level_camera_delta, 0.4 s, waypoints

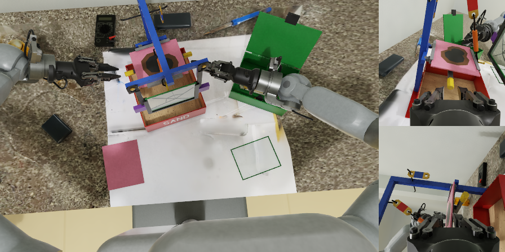R 16 856 405, -96 -1 28, 4 99 14, 22. L -220 869 381, 86 48 16, 31 -27 -91, 29. Camera 1044, 0 97 24, 100 0 0

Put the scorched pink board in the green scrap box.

R498509496484508505499 L500500500500500500501
